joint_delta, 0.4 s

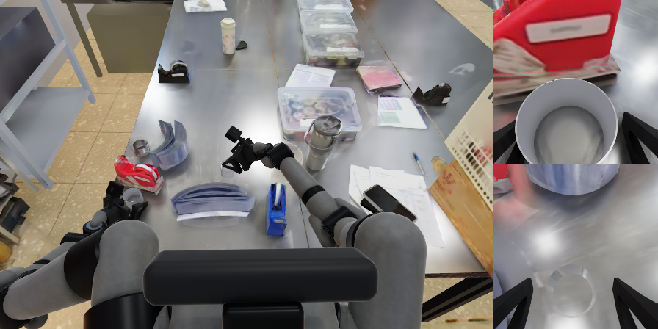R joints -27 6 -27 -71 -3 25 -45, 601 57 86, 33 72 -61, 91 -41 1, 70. L joints -6 62 -30 -75 49 -21 -29, 475 375 11, 79 -45 -41, -49 -87 0, 77. Camera -82 19 851, 65 -2 -76, -1 -100 2

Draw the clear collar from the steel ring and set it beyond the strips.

R494539489434527542495501 L503493505505498489498501
